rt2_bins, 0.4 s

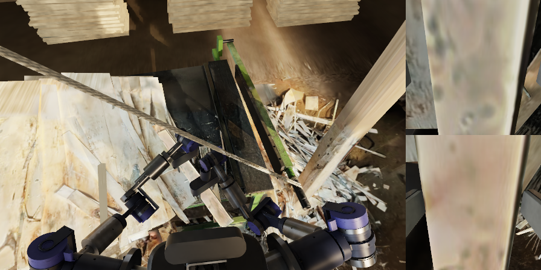R 374 -27 943, 0 0 -100, 49 -87 0, 73. L 536 65 945, 0 0 -100, 48 -87 0, 90. Camera -105 6 2148, 57 -4 -82, -9 -100 -2

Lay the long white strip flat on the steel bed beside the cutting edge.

0 128 128 128 128 128 128 162 137 216 204 128 130 130 0
